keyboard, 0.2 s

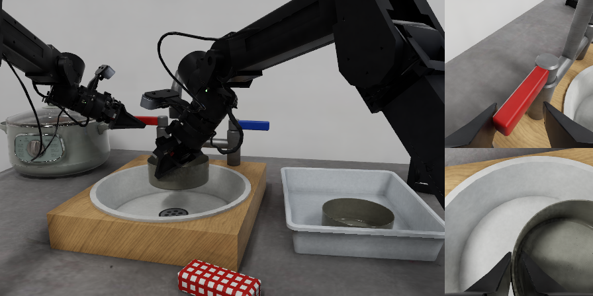R -106 211 622, -57 79 23, 39 2 92, 8. L -192 165 833, 81 45 37, 42 -2 -91, 40. Camera 311, 0 26 97, 100 0 0

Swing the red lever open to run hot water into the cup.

R> x8 L> s15 q2
